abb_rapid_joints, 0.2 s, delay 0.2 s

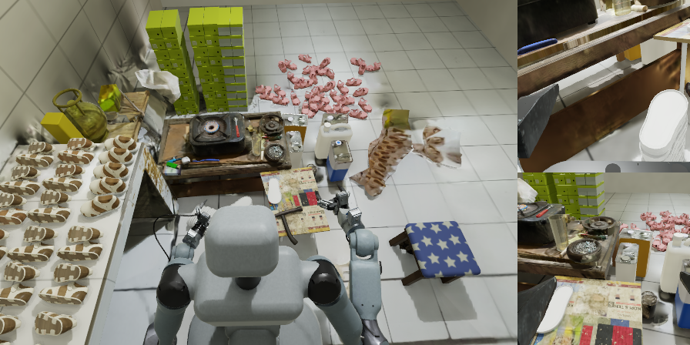R joints -101 62 72 135 40 -33 -25, 419 -330 549, 93 26 -26, 27 -96 2, 101. L joints 91 -71 -35 -107 -5 -9 22, 453 189 338, 90 -42 -14, -44 -87 -20, 101. Camera -166 -37 1580, 55 0 -84, -2 -100 -1
T_ROB_R: MoveAbsJ [-100.7,61.7,72.3,134.8,40.4,-32.6,-24.6], vmax, fine, tool0;
T_ROB_R: g_MoveTo 101.4;
T_ROB_L: MoveAbsJ [90.9,-70.7,-34.9,-106.9,-4.8,-8.8,22.5], vmax, fine, tool0;
T_ROB_L: g_MoveTo 101.4;

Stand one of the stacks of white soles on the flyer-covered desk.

T_ROB_L: MoveAbsJ [85.4,-70.8,-28.2,-105.3,1.0,-3.4,20.1], vmax, fine, tool0;
